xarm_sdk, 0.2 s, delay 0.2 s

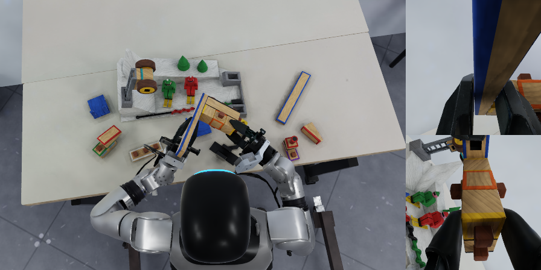R 260 -46 168, 63 76 16, 24 -38 89, 31. L 261 49 207, 64 -50 59, -43 -86 -26, 16. Camera -32 36 1013, 31 -1 -95, -4 -100 0
right.set_servo_cartesian([260.4, -45.7, 168.2, 79.7, -25.0, 145.0])
right.set_gripper_position(322)
left.set_servo_cartesian([261.3, 48.5, 207.2, -23.6, -49.8, 172.0])
left.set_gripper_position(162)

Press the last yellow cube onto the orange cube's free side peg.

right.set_servo_cartesian([254.6, -49.8, 168.0, 78.6, -24.1, 144.3])
right.set_gripper_position(185)
left.set_servo_cartesian([258.4, 45.0, 203.8, -24.7, -49.7, 171.6])
left.set_gripper_position(0)
